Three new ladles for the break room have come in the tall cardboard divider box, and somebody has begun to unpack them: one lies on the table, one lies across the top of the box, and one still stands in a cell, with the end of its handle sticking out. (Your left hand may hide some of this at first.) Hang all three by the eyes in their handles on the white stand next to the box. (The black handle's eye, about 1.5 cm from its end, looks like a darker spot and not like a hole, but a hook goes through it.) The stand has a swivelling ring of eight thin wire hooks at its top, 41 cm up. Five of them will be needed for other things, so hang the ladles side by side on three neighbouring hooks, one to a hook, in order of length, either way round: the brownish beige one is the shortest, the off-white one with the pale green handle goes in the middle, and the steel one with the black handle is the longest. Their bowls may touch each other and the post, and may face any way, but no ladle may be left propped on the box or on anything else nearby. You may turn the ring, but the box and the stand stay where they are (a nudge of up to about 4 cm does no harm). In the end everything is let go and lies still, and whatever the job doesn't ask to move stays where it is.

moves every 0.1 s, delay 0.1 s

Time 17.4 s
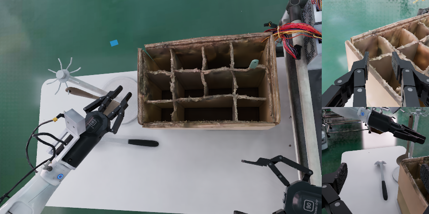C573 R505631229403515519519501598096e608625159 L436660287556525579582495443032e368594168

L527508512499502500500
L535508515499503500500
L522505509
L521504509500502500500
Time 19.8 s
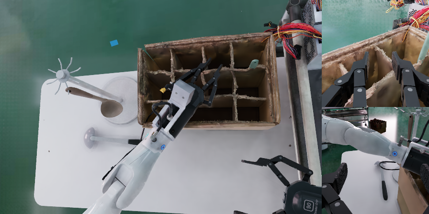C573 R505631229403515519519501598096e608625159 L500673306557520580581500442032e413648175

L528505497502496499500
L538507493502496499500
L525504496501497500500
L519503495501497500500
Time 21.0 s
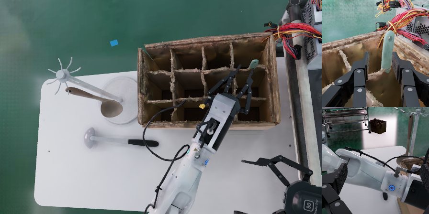C573 R505631229403515519519501598096e608625159 L519675301548515586587500451032e435657167

L509501496501499502500
L506502497
L504501498
hold
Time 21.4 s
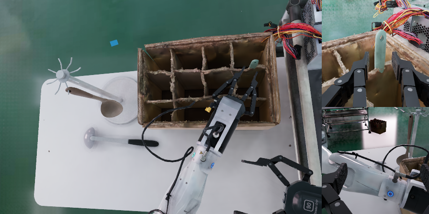C573 R505631229403515519519501598096e608625159 L521675301547515587588502452032e435657168

L502501499
L502502499
L502501499
hold
hold
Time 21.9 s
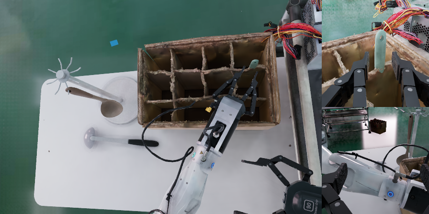C573 R505631229403515519519501598096e608625159 L521675300547515587588502452032e435656169

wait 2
L503503508500499502500
L506506516500499503500
L506504518501499504500
L505503515
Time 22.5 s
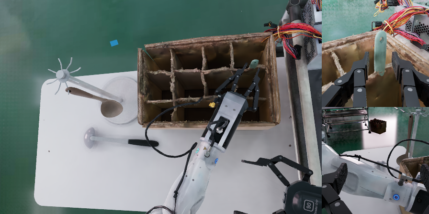C573 R505631229403515519519501598096e608625159 L523677305546516587588503453032e436654174

L503502508
L501501503
L500501500500500500468
L500500500500500500468
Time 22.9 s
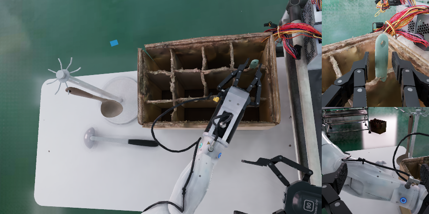C573 R505631229403515519519501598096e608625159 L524677307546516588588504453022e436652179

L499501500500500500478
L500501500500500500483
L499501500500500500483
L499501500500500500483
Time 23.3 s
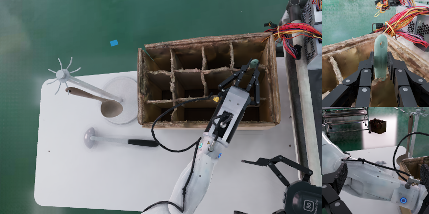C573 R505631229403515519519501598096e608625159 L524677307546516588588504453018e436652179

hold
hold
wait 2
L499491503498500500490
L499482506497500500490
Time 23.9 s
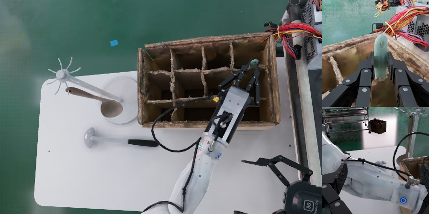C573 R505631229403515519519501598096e608625159 L524677307546517587588505453018e434649182

L499470514494500499490
L500466517491500499490e482456551
L499461520490500498490
L499462520490500499490
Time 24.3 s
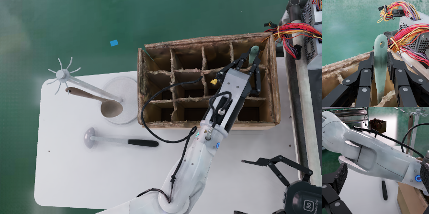C573 R505631229403515519519501598096e608625159 L524664314546526585588499453018e429635197

L499459519491500499490
L500455517491500499490
L500453514492500499490e496434529
L500450513493500499490e498434523
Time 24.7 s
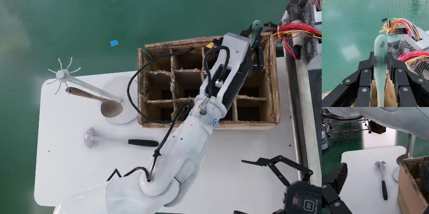C573 R505631229403515519519501598096e608625159 L523647321546536581588491454018e428612211

L499449511495500500490
L499447509496500500490
L501445504
L502441502498500499490
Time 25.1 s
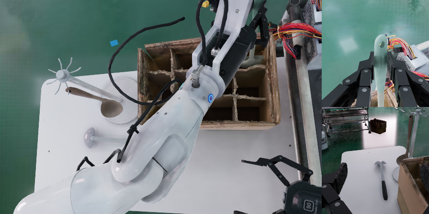C573 R505631229403515519519501598096e608625159 L522626325545541579588489455018e429589217

L502440500
L502438499
L503463498e503469497
L503487498e500486498
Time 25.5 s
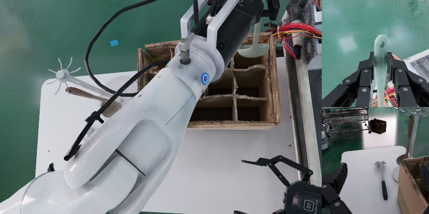C573 R505631229403515519519501598096e608625159 L523603325546541579588488455018e431575217

L501504499
hold
hold
hold
